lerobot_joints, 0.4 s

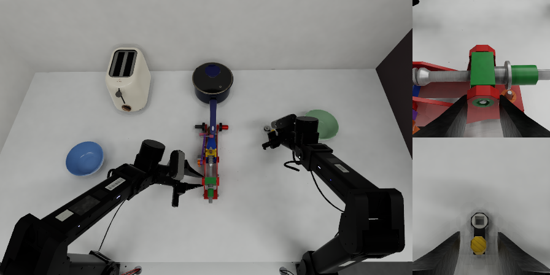R joints 1 100 58 -1 -16 -15, 459 -243 35, 67 30 -68, 40 -92 -1, 35. L joints -26 90 48 -10 53 47, 256 26 92, -3 -88 -47, -100 3 0, 26. Camera 56 -1 805, 44 1 -90, 0 -100 -1
{"right_j1.pos": 0.9, "right_j2.pos": 99.7, "right_j3.pos": 58.2, "right_j4.pos": -0.7, "right_j5.pos": -16.0, "right_j6.pos": -15.2, "right_grip.pos": 40, "left_j1.pos": -26.1, "left_j2.pos": 90.1, "left_j3.pos": 48.3, "left_j4.pos": -9.6, "left_j5.pos": 52.8, "left_j6.pos": 46.7, "left_grip.pos": 29}

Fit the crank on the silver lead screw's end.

{"right_j1.pos": 1.2, "right_j2.pos": 100.9, "right_j3.pos": 58.7, "right_j4.pos": 0.8, "right_j5.pos": -15.9, "right_j6.pos": -15.2, "right_grip.pos": 41, "left_j1.pos": -26.4, "left_j2.pos": 90.0, "left_j3.pos": 48.2, "left_j4.pos": -9.8, "left_j5.pos": 52.6, "left_j6.pos": 46.9, "left_grip.pos": 0}
